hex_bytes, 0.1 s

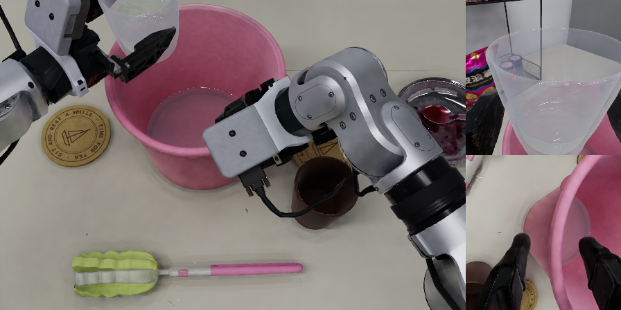R 4 521 261, -52 84 12, -47 -41 78, 39. L -95 433 364, 70 10 71, 72 -2 -70, 75. Camera 693, 0 91 42, 100 0 0

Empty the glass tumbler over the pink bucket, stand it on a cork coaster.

7FB80E7F07F88067F885B7FB7FF80380080080095D
